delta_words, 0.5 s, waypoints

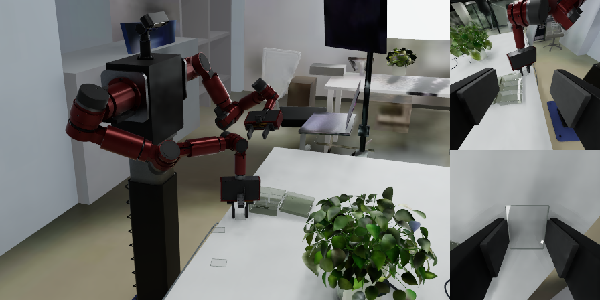R 57 853 1626, 0 100 -3, -100 0 -5, 39. L 134 626 1897, -32 36 -88, -91 15 39, 58. Camera 866, 0 34 94, 100 0 0

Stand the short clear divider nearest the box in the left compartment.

R left 1 up 20 near 1 tipaway 2 cw 3 tipright 1 close 1 L up 3 near 25 tipaway 6 tipleft 11 close 1
